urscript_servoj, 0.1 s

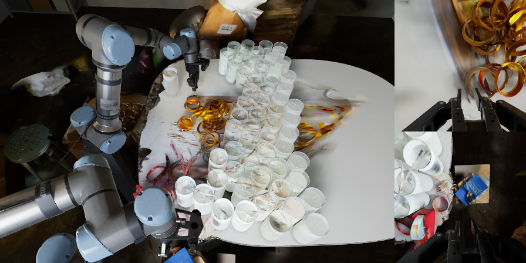R joints -70 -69 -116 -86 90 32, 362 -283 262, 0 0 -100, -21 -98 0, 26. L joints -44 -114 -100 -64 77 72, 531 541 61, 8 -26 -96, -45 -87 20, 29. Camera 428 -445 1040, 7 57 -82, 99 -12 0
servoj([-1.2134, -1.1956, -2.0175, -1.4976, 1.5718, 0.5666]) # right
rq_move(178) # right
servoj([-0.7707, -1.9887, -1.7462, -1.1194, 1.3354, 1.2650]) # left
rq_move(171) # left

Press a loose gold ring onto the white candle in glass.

servoj([-0.7724, -1.9923, -1.7474, -1.1151, 1.3347, 1.2641]) # left
rq_move(172) # left
